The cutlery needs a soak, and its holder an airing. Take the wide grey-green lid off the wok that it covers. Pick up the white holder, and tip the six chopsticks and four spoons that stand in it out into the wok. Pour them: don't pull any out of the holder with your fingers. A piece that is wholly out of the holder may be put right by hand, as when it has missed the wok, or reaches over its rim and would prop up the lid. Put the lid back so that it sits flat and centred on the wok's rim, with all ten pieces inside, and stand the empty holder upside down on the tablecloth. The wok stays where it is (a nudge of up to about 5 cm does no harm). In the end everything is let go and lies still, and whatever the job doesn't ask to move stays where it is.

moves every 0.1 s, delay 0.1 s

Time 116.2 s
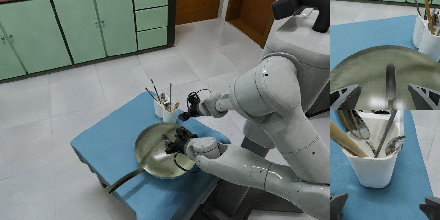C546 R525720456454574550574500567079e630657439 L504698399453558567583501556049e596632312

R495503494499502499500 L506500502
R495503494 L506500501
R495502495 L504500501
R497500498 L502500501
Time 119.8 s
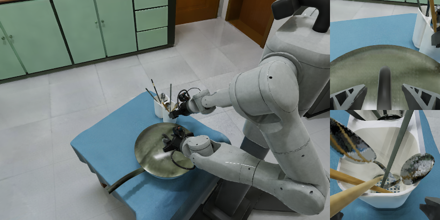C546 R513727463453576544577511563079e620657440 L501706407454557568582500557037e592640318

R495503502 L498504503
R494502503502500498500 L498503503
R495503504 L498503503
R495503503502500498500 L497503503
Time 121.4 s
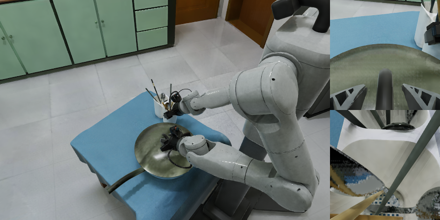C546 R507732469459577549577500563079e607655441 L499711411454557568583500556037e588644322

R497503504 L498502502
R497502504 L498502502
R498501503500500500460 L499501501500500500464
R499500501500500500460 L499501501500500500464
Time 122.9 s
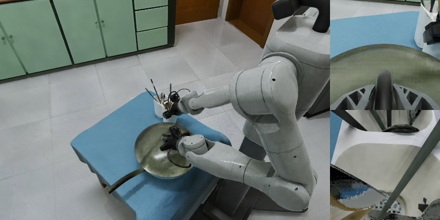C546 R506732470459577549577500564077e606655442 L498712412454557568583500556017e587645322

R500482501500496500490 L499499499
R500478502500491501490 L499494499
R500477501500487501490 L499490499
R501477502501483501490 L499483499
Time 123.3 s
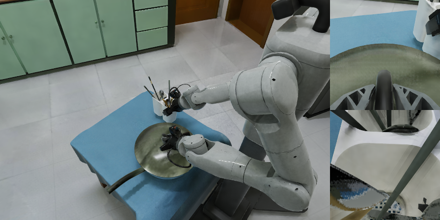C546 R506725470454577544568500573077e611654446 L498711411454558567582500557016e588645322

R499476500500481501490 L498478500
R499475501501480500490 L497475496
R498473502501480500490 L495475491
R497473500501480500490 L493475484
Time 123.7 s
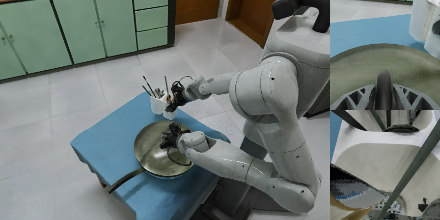C546 R506716468444578528545500589077e618651457 L498704409455558567583499556017e589642319

R497472500502480500490 L492476480
R496472499502480500490 L490480473500503502490
R496473499502481500490 L489484469500505501490
R497481502502488500490 L491490477500503502490
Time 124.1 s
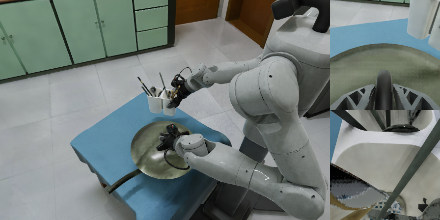C546 R505708467439578513521499598077e621646467 L496698401457558569584499554016e588639314

R497487500502490500490e497483521 L491494477500504502490
R496490495502487499490e494481522 L492495473501506501490
R495488497503487499490 L487498466499505501490
R494490497503487499490 L488499466499506501490
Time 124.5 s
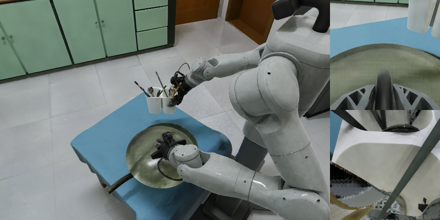C546 R504703465439579504503497600077e619639475 L492696390461558572588499548016e585636307

R495493493503486499490 L488498466500507501490
R495495494503487499490 L488499466500506501490
R495496494503488499490 L488499465500506501490
R494496494503487499490e485480515 L489499465500507501490
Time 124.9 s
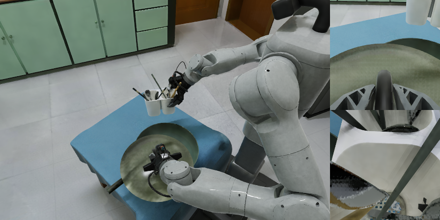C546 R503702461441580495484494599077e615634480 L489696377468557576592499540016e580632301

R494496493503487499490e484480514 L487499465499506501490
R493495495504487499490 L488499466499506501490
R493496493504487499490 L488499465499507501490
R492496490503487499490 L488499465500507500490
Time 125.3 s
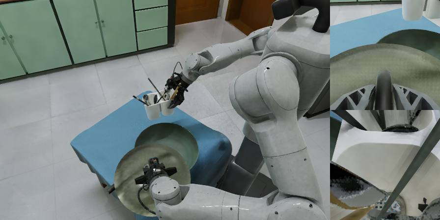C546 R501701458444582487466491593077e610628485 L485696364476557578595500530016e573629296

R492496490504487500490 L488499465500506500490
R492496490505487500490 L487499465500506501490
R493496489505487500490 L487498467500506501490
R491496487506485500490 L486498467500506501490
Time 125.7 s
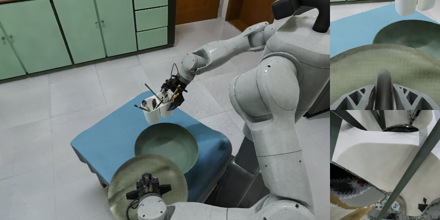C546 R499701453449584482449487585077e604623486 L482696350484557580598499520016e565627293

R490497485507483499490 L486498466500506501490
R492496490504489500490 L489498478500503501490
R492496490505488500490 L492498486
R493498487507484500490 L495498489501502501490e488491495
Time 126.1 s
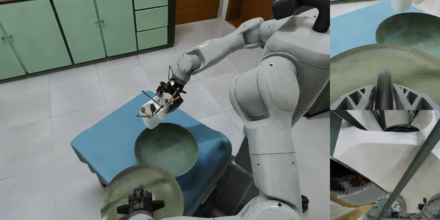C546 R496700449453586479433481572077e596619486 L478696339489558581599499514016e557625291

R490496482508481501490 L494498488e488489493
R490496484508481501490 L496500490
R490497485509482502490 L499501491
R490497485509482503490 L498499492
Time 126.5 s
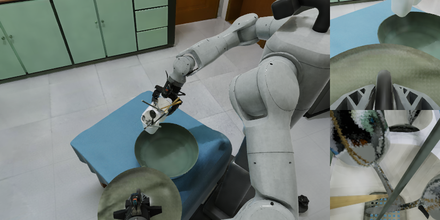C546 R494700442459588477417474550077e588614484 L476696335490557581599500512016e553623290

R491497484509482503490 L496498493e493491495
R491497485509482503490 L495498493e492489495
R491498484509482504490 L498500491
R492499485509482505490 L500501491
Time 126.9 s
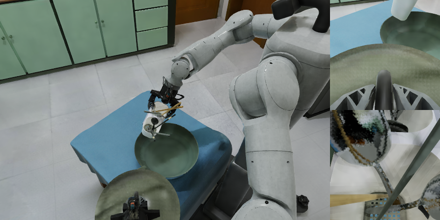C546 R490699436460589478409465523077e581610481 L475695332490557582599500512016e551621288

R493499486508482506490 L498499492
R493499487508482506490 L496499493
R493500488508483507490 L495498493e492490496
R493500487508483508490 L496498493e491489496
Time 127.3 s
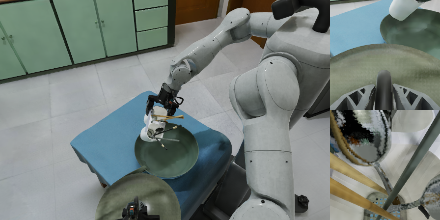C546 R487699431458588478410456495077e576607478 L474695328490557582599500513016e549620288

R494501488508483508490 L499501491
R495501487507483508490 L500502491
R495501488506483509490 L497499493
R495502489506483509490 L495498493e492492498
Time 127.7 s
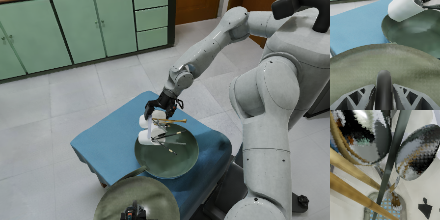C546 R485700426453585477421448469077e573605476 L474696325490557581599500512016e547617287

R498501494503490505490 L497498496e492490497
R498501495503491505490 L499500495
R496501495503489507490 L501501495
R498502494503490506490 L498500495
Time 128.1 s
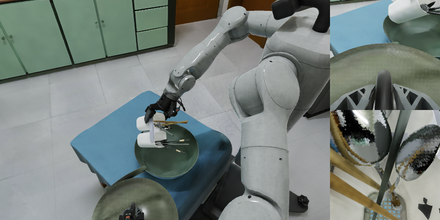C546 R484700423449582473433443453077e572604475 L473696323490557581599500512016e544615287

R497501495503490506490 L497499496
R497501494503489507490 L497498496e493492498
R497501496502492506490 L497498497e492490497
R498501497501494504490 L500501497
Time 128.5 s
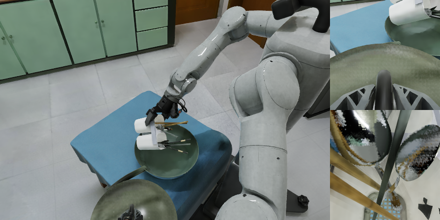C546 R482701421446578469446440441077e572604475 L472695321489557582599500513016e542614287

R498501497501494503490 L501502497
R499501498501497502490
L499498500
L499498501
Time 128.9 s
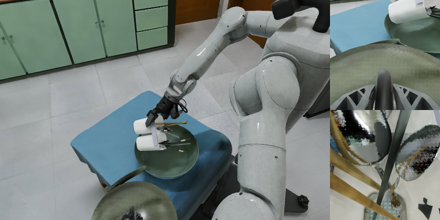C546 R482702420445577467452439437077e571604474 L472696320490557581599500513016e541613287

R500499498 L499498501
L499498501
L499498501
L499498501
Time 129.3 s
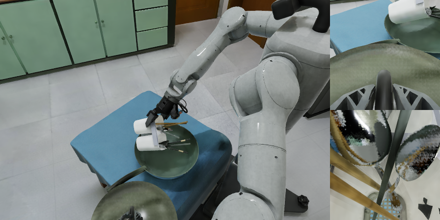C546 R482702420445577467452439437077e571604474 L472695320490557581599500512016e541613287

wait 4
R501502501
R503505501500500502490
R506512503501500505490
R511519505501500507490
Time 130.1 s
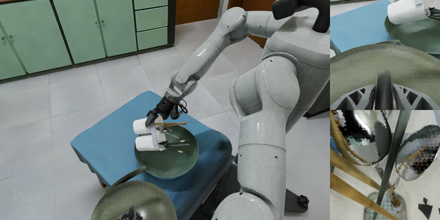C546 R482702420441574467455437437077e572606475 L472695320490557582599500512016e541613287

R514521506501501509490
R514521505501501510490
R514518503501500511490
R513514504502500513490
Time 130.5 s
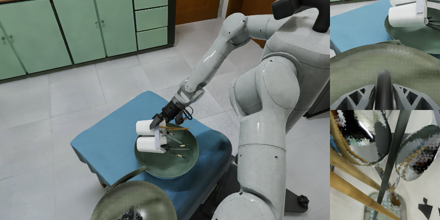C546 R485708421431565468464432436077e576611476 L472695320490557582599500512016e541613287

R512510504503501514490
R513508501503501514490
R513505499503500514490
R513505499504500514490
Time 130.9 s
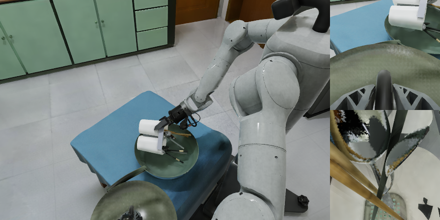C546 R488709422418550471480428433077e580619475 L472695320490557582599500512016e541613287

R514504500504500515490
R515504498504500515490
R516504497505501513490
R516503495506501513490
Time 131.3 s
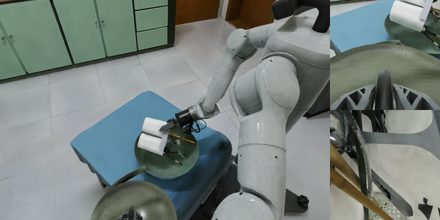C546 R492708422409531474496430429077e584626473 L472695320490557582599500512016e541613287

R516500491507501512490
R517501490508501510490e511518491
R518498488508501509490e511516492
R520498490507503509490
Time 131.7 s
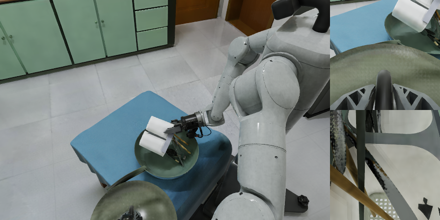C546 R497706419404516478508438422077e587633469 L472695320490557582599500512016e541613287

R521494489507503510490
R522494493507504510490
R516493497507505509490
R509492498506506509490
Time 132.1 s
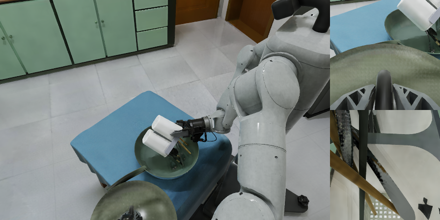C546 R504701414402502481515450415077e598641466 L472695320490557582599500512016e541613287

R496490499506506508490e518517482
R488492501506506507490
R479490501507506507490
R475489498507505507490
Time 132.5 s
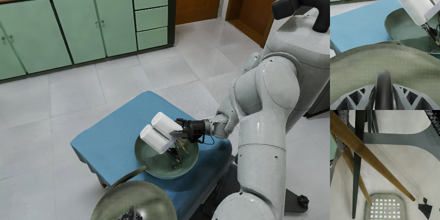C546 R501697414401491488514461409077e604647460 L472695320490557582599500512016e541613287

R471487497507505505490e495509476
R468486498506506503490e496509477
R479491502503506502490
R479491499503505500490
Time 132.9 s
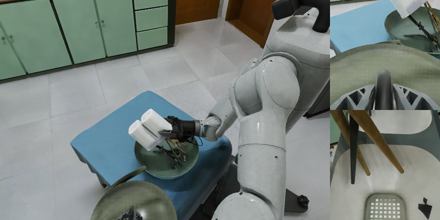C546 R488690413401485494510471405077e599650452 L472695320490557582599500512016e541613287

R474490497504505497490
R468483495504504498490e489500488
R480487497e496502490
R485493501500503499490
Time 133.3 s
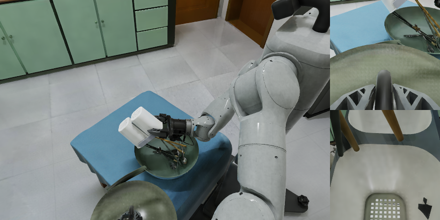C546 R479686411401487498505475403077e596649448 L472695320490557582599500512016e541613287

R485496499502503497490
R483491498502503498490
R486491498
R489494499501502499490
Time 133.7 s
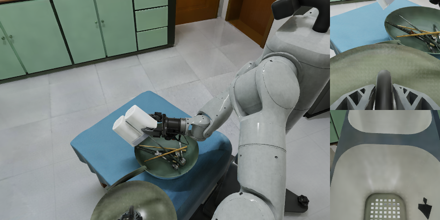C546 R473684411400490501501477403077e593649446 L472695320490557582599500512016e541613287

R491497500
R493497499501501499490
R493497500
R493497500501501500490
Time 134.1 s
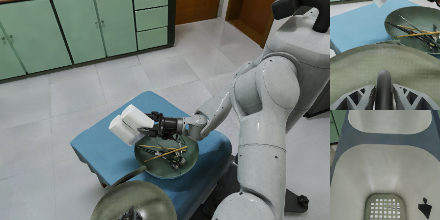C546 R470682410400492503499478402077e590648444 L472695320490557582599500512016e541613287

R493497500502502500490e498501493
R494498500
R498500501
hold
